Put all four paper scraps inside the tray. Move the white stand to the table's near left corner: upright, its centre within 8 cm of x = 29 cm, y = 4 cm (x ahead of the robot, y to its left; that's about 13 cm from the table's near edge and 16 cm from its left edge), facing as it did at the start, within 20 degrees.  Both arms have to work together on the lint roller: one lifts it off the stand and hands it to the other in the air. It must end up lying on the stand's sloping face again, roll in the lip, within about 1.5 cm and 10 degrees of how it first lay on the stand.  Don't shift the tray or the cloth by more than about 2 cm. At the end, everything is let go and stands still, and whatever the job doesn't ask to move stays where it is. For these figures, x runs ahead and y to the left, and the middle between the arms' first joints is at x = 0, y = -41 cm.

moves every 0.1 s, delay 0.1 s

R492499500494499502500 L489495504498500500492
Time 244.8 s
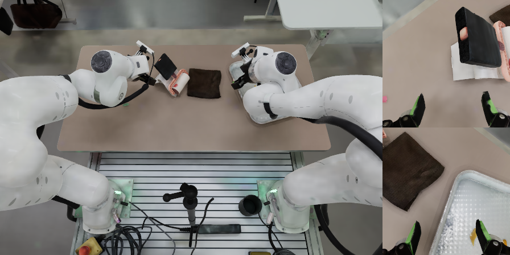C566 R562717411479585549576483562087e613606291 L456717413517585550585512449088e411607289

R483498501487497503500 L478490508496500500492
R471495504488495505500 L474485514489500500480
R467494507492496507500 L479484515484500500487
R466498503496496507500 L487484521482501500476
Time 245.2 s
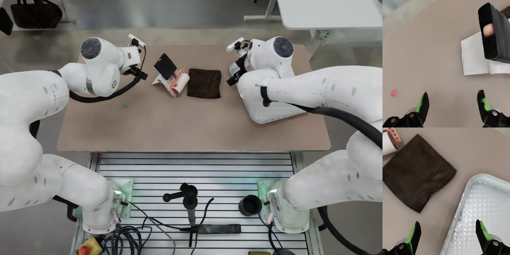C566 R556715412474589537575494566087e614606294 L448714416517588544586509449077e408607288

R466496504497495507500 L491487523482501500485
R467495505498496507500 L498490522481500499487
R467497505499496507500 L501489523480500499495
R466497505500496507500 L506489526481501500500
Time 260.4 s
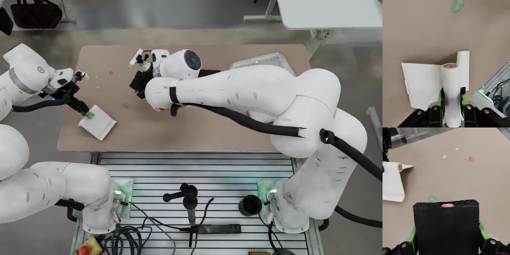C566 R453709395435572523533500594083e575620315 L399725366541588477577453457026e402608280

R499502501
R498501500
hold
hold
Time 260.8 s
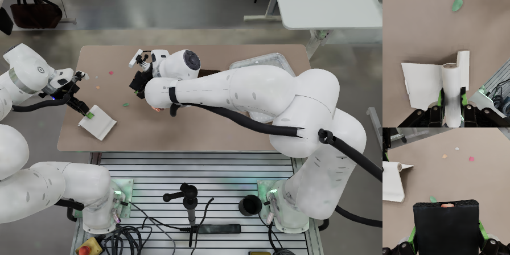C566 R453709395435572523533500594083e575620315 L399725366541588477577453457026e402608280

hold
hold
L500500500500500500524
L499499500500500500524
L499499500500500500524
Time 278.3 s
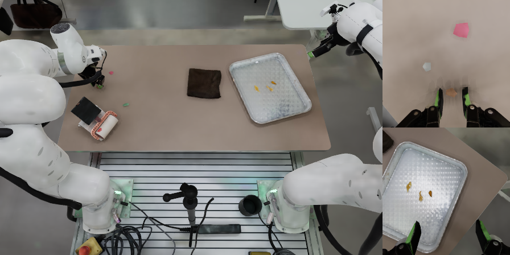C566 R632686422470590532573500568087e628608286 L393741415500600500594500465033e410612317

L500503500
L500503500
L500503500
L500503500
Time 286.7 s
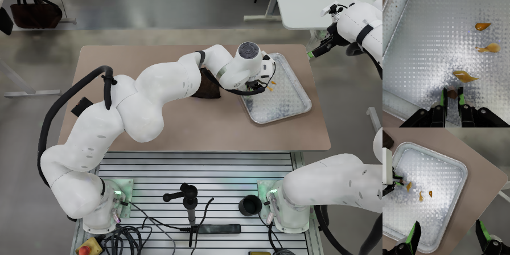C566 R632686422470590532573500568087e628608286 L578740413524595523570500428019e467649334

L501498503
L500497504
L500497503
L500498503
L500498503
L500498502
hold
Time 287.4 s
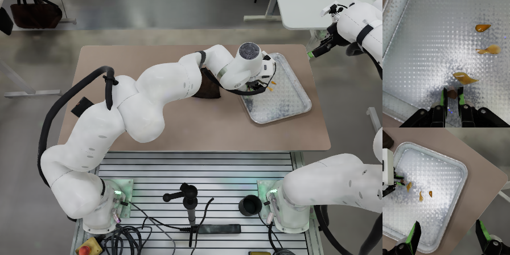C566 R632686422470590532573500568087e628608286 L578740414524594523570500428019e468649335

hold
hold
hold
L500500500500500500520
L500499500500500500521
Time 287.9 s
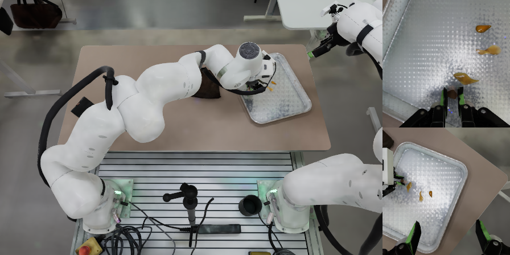C566 R632686422470590532573500568087e628608286 L578740414524594523570500428019e467649334

L494488500500501500521
L488478500500502500513
L476475497499503501500
L470481494498504502500
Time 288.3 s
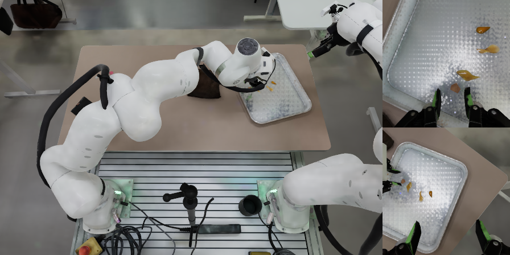C566 R632686422470590532573500568087e628608286 L575734415524594523569501427040e465645334

L468489493498505502500
L467490493499505502500
L466492492499504502500
L467492492499504501500
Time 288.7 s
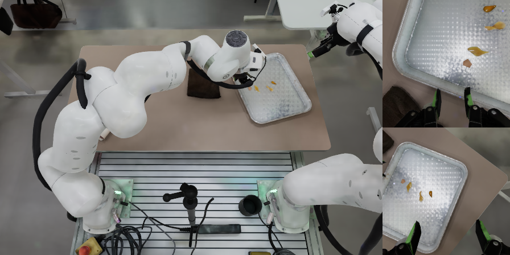C566 R632686422470590532573500568087e628608286 L562728413521596520564502423040e456635332

L467494493498505501500
L466495493498505501500
L465496493499505502500
L466496492499505502500
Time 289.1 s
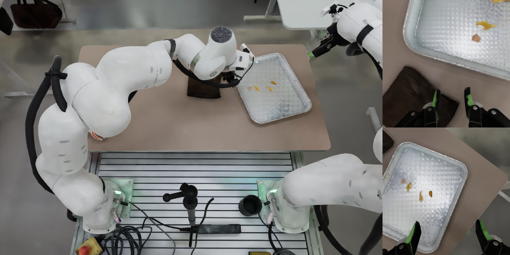C566 R632686422470590532573500568087e628608286 L548726411520597517559502419040e448626328

L467497492499504501500
L466498493498504501500
L465498493499505501500
L466498492499505501500
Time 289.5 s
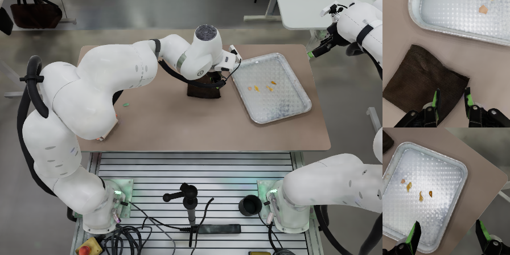C566 R632686422470590532573500568087e628608286 L534724408517597514553503415040e440620324

L466499492499504502500
L466500493498504502500
L466500493498504501500
L465499493499505501500
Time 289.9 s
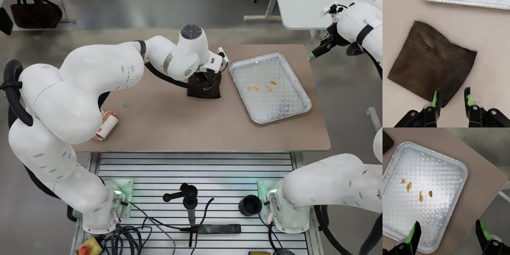C566 R632686422470590532573500568087e628608286 L520724406515598512547503412040e434616319

L466500492499505501500
L467501492499504501500
L466502493499504502500
L465501492499504502500
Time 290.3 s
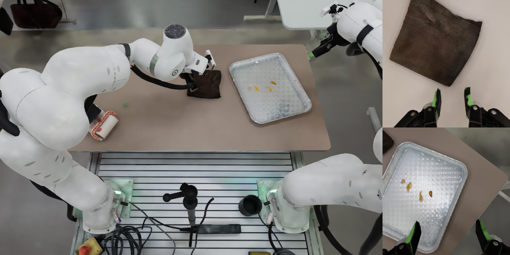C566 R632686422470590532573500568087e628608286 L507724403513599509542503409040e429613314

L466501492498504502500
L465502493498504501500
L466502493499504501500
L466502492499504501500
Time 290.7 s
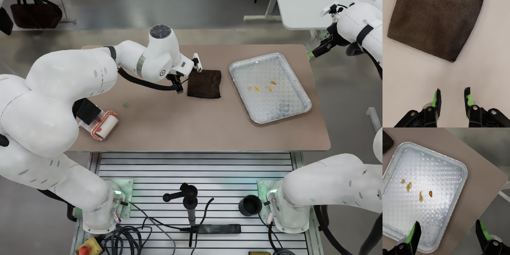C566 R632686422470590532573500568087e628608286 L491725401510599507535503406040e423610308

L466503492499504501500
L466504493499505501500
L466504492499505501500
L467504492499504502500
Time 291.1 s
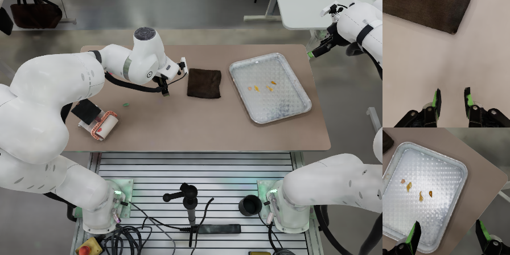C566 R632686422470590532573500568087e628608286 L478726399508600505530502405040e419609303

L466505492499503502500
L466506493499504502500
L466506493499504501500
L466506493499504501500
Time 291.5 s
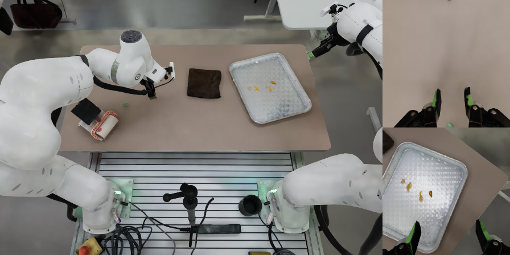C566 R632686422470590532573500568087e628608286 L463728395505600503523501403040e416608298

L467507493499504501500
L467508492499504502500
L467509493500504502500
L468510493500503501500
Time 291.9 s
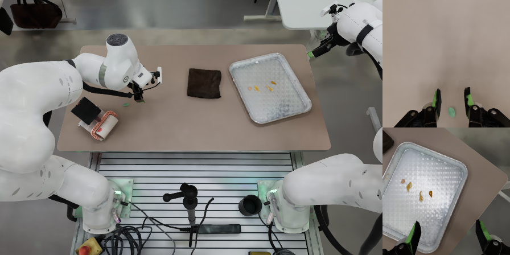C566 R632686422470590532573500568087e628608286 L449731393502600501517500402040e413607295

L482507496
L484507496500502500500
L484508496
L479510495500501500500
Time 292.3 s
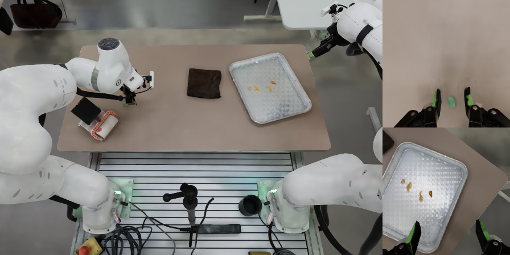C566 R632686422470590532573500568087e628608286 L440735391500600500514500401040e411607294

L489505497
L494505497
L493506498500501500500
L491508498
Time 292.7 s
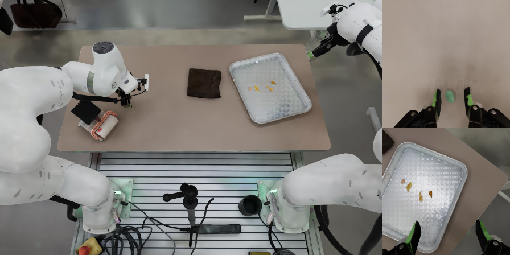C566 R632686422470590532573500568087e628608286 L436737390500600500514500401040e411607293

L493507499
L495506499
L494506498
L494505499
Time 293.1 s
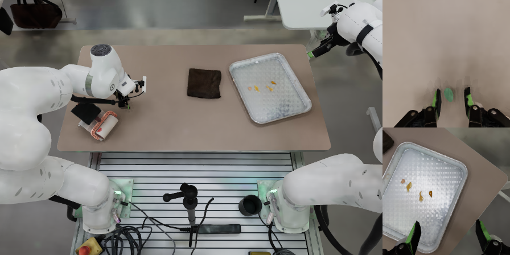C566 R632686422470590532573500568087e628608286 L432740389500600500513500401040e411607294

L494505499500501500500
L497504499
L499502499
hold
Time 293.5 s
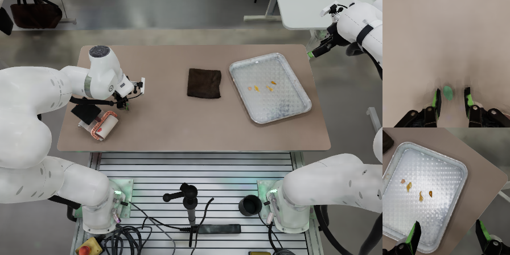C566 R632686422470590532573500568087e628608286 L431741389500600499512499401040e410607295

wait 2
L500502500
L499503500
L499504500
L500504501
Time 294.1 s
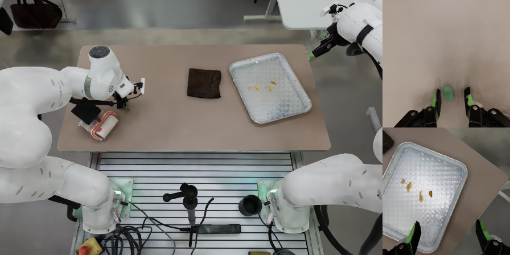C566 R632686422470590532573500568087e628608286 L430741389500600500512500401040e410607295

L500503501
L500503500
L500503500
L500504500
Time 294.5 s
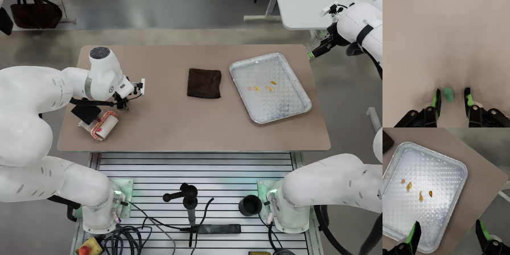C566 R632686422470590532573500568087e628608286 L430742389500600500512500401040e411607296

L500504500
L500500500
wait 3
L500500500500500500461
L500500500500500500461
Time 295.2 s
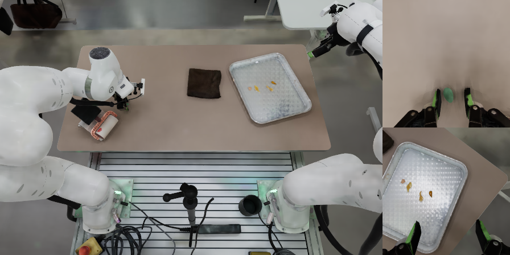C566 R632686422470590532573500568087e628608286 L430743389500600500512500401038e411607296

L500500499500500500464
L500501499500500500473
L500501499500500500482
L500501499500500500486
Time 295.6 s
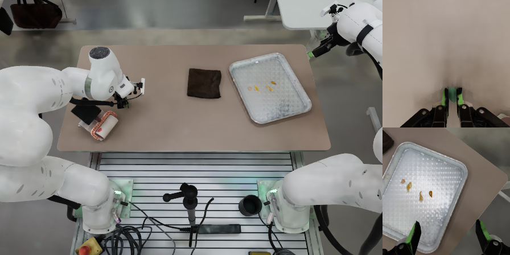C566 R632686422470590532573500568087e628608286 L430742389500600500512500401015e411607296

L500501499500500500486
L500501499500500500486
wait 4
L510493499
L521486500500499500490
L531480502500497499490
L531481503500497498490
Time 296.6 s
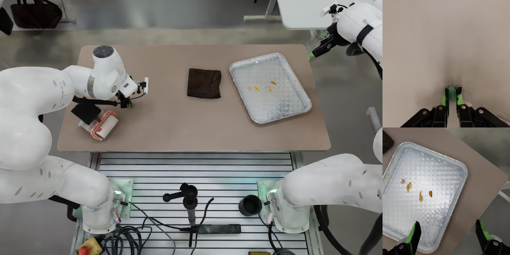C566 R632686422470590532573500568087e628608286 L436739389500600500513500401014e411607295

L532486504501497498490
L533488504501496498490
L534489504501496498490
L533490505500496498490
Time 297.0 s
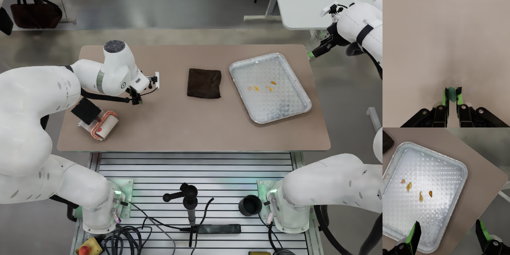C566 R632686422470590532573500568087e628608286 L449734390503600502518501402014e412607294

L534491505501496498490
L535492505501496498490
L535493504501496498490
L535493505501496498490
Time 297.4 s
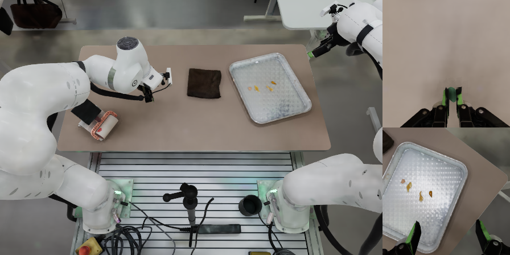C566 R632686422470590532573500568087e628608286 L463731391505600503523502403014e415608296

L535493506501495498490
L535493506501495498490
L535495506501496497490
L536495505501496497490
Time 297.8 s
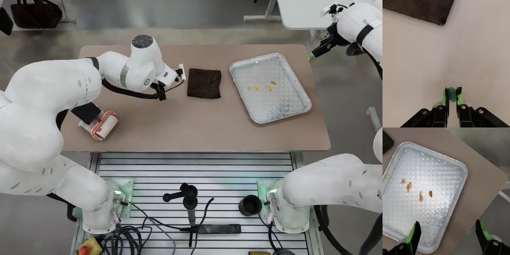C566 R632686422470590532573500568087e628608286 L478728393508600505529502404014e418608300

L535495505501496498490
L536494506501495498490
L535495507501495498490
L534496506502496498490
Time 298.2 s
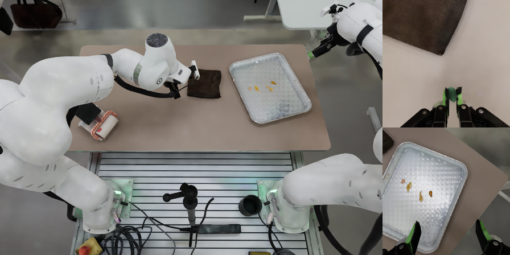C566 R632686422470590532573500568087e628608286 L492727394511599506535502407014e422609305

L535497505502496498490
L535497505501495498490
L535497507501495498490
L535496507502496498490
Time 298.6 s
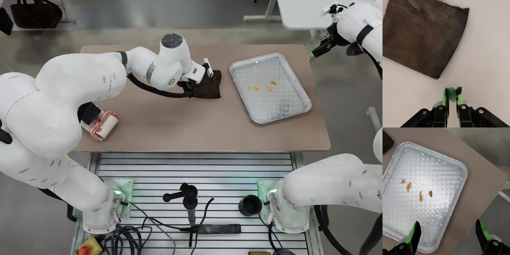C566 R632686422470590532573500568087e628608286 L506726396513599508541502409014e427611310

L536497506502496498490
L535498506501495498490
L535498507501495498490
L536498507502496497490
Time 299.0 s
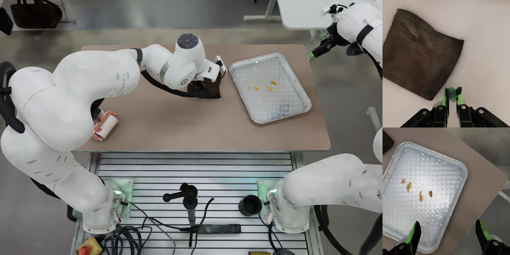C566 R632686422470590532573500568087e628608286 L521726397516598511547502412014e433614315

L536498505502496497490
L535499506501495498490
L535499507501495498490
L536499507501495498490
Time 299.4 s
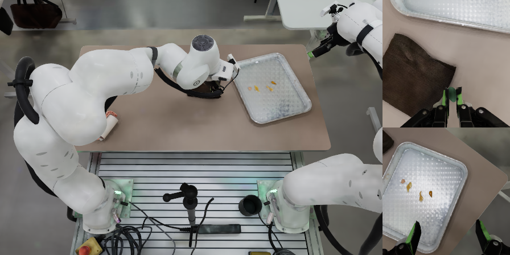C566 R632686422470590532573500568087e628608286 L535726399519597514553502415014e439618320

L535500506501496498490
L535500506502496498490
L534501506502495498490
L535502506502495498490
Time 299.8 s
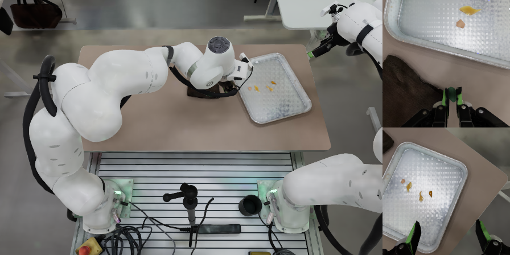C566 R632686422470590532573500568087e628608286 L548727400521597516557501418014e445623324

L535503507501495498490
L535504508501495498490
L534504507501495498490
L534505506502495498490
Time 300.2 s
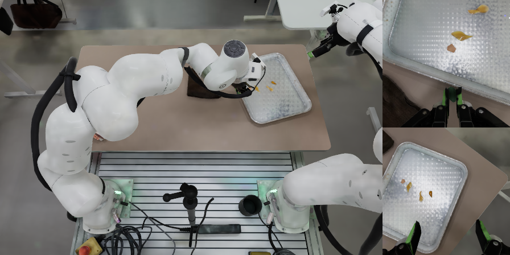C566 R632686422470590532573500568087e628608286 L564730402522596519564501423014e455631328

L520503505501498499490
L517504505501498499490
L516503506501497498490
L521506503501497498490
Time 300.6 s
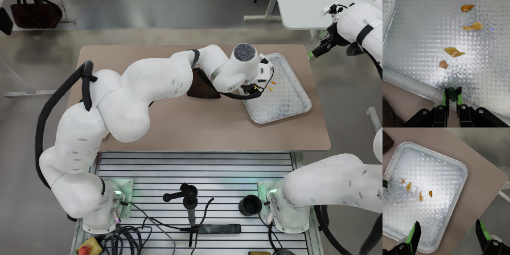C566 R632686422470590532573500568087e628608286 L573733403523595521567500426014e461637330

L514504502
L507502505
L505503504
L507507502500499500490
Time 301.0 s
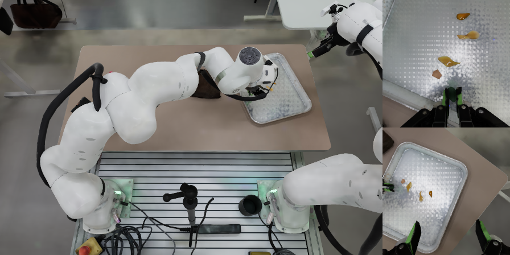C566 R632686422470590532573500568087e628608286 L578736404524594522568500427014e464642331

L508505502
L506502503501499499490
L505502503
L505503503
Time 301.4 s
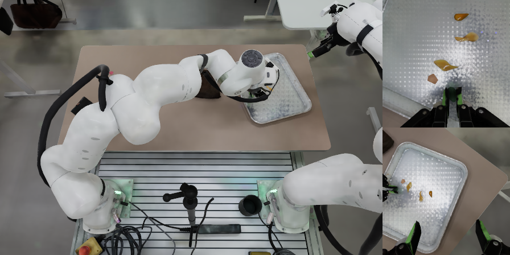C566 R632686422470590532573500568087e628608286 L580738404524594522568500427014e466644331

L505503503501498499490
L504500503
L502498502
L501497502
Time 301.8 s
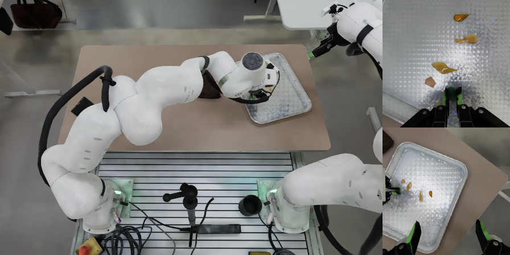C566 R632686422470590532573500568087e628608286 L581741404524594524569500428014e467646331

L501497502
L501497502
L501497502
L500498501
hold
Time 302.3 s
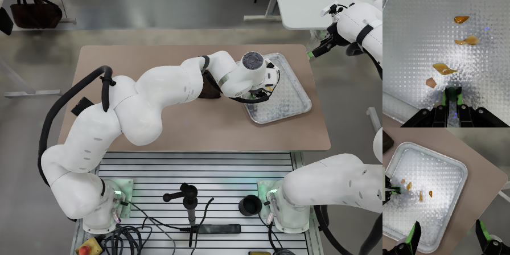C566 R632686422470590532573500568087e628608286 L581740404525594524570500428014e467646331

hold
L500499500499500500523
L500498500499500500523
L494488502499500500522
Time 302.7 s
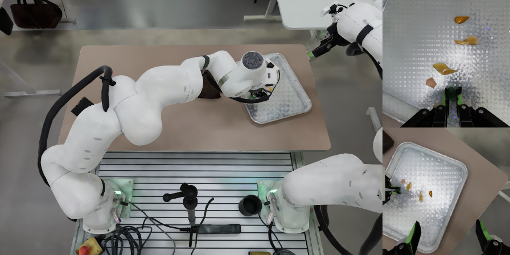C566 R632686422470590532573500568087e628608286 L581740405525594524570500428018e467645331

L488479504500500501513
L477476506499499501505
L471481505498498501500
L468489505497498501500
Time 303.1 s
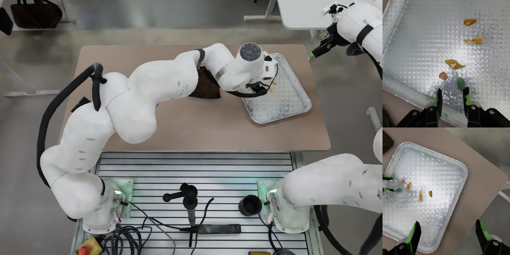C566 R632686422470590532573500568087e628608286 L575732407523594524571500430036e463640331

L469489505
L468490504498498501500
L467492504498497501500
L467494505498498501500
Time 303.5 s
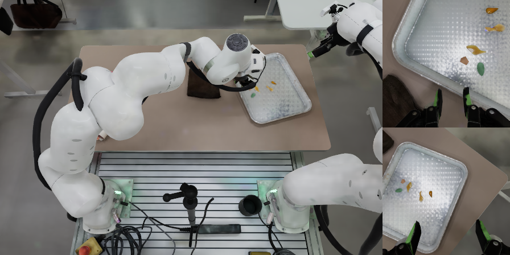C566 R632686422470590532573500568087e628608286 L562727410521595522573500432036e455632329

L467494505498498500500
L466495505498498500500
L467496505498498501500
L468497505498498501500
